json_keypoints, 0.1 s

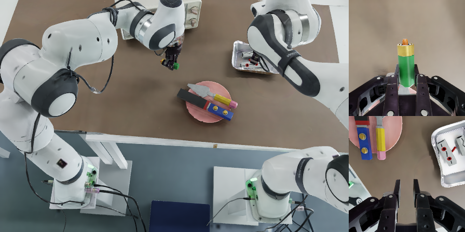R 379 -268 255, -1 0 -100, 92 -39 -1, 21. L 426 31 104, -3 -3 -100, 92 -39 -2, 26. Camera -223 -1 1111, 38 1 -92, 7 -100 2
{"right": {"points": [379.8, -268.0, 374.9, 360.0, -259.7, 255.0, 398.0, -275.6, 254.7]}, "left": {"points": [430.3, 34.7, 224.3, 447.7, 21.7, 104.1, 405.1, 40.0, 104.9]}}

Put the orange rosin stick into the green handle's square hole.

{"right": {"points": [379.6, -268.0, 374.9, 359.9, -259.7, 255.0, 398.1, -275.7, 254.8]}, "left": {"points": [449.4, -8.7, 207.1, 458.6, -10.5, 87.0, 439.1, -4.6, 87.2]}}
